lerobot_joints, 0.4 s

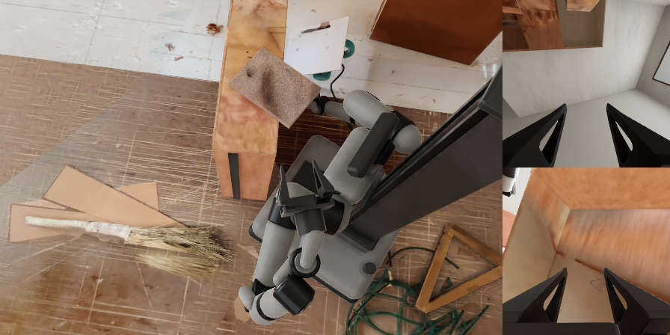R joints 23 34 -1 -94 52 -57 -80, 363 -178 359, 37 81 46, 78 -54 32, 61. L joints -5 73 113 -119 28 -74 -54, 106 176 912, 69 -72 7, 72 69 2, 64. Camera 42 448 1743, 17 -25 -95, -83 -55 0
{"right_j1.pos": 23.0, "right_j2.pos": 33.7, "right_j3.pos": -1.4, "right_j4.pos": -94.2, "right_j5.pos": 51.7, "right_j6.pos": -56.8, "right_j7.pos": -80.1, "right_grip.pos": 68, "left_j1.pos": -5.1, "left_j2.pos": 72.9, "left_j3.pos": 112.9, "left_j4.pos": -118.9, "left_j5.pos": 28.5, "left_j6.pos": -73.5, "left_j7.pos": -54.4, "left_grip.pos": 71}

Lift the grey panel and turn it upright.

{"right_j1.pos": 25.8, "right_j2.pos": 34.3, "right_j3.pos": 4.7, "right_j4.pos": -103.0, "right_j5.pos": 63.2, "right_j6.pos": -65.0, "right_j7.pos": -86.1, "right_grip.pos": 69, "left_j1.pos": -5.1, "left_j2.pos": 72.9, "left_j3.pos": 112.9, "left_j4.pos": -118.9, "left_j5.pos": 28.5, "left_j6.pos": -73.5, "left_j7.pos": -54.4, "left_grip.pos": 72}
